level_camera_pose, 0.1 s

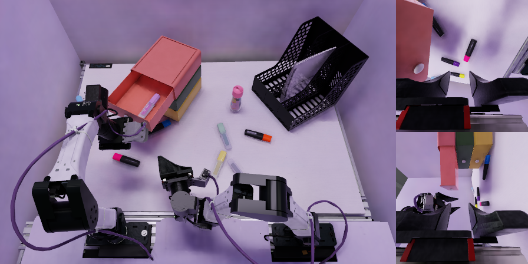R -125 836 376, -20 0 98, -1 100 0, 46. L -284 813 448, 24 95 22, -3 23 -97, 50. Camera 972, -1 86 50, 100 1 0
R469709344480500598499600500046 L429703362524595522497523403050

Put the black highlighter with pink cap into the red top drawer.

L424721364518597515470520407050
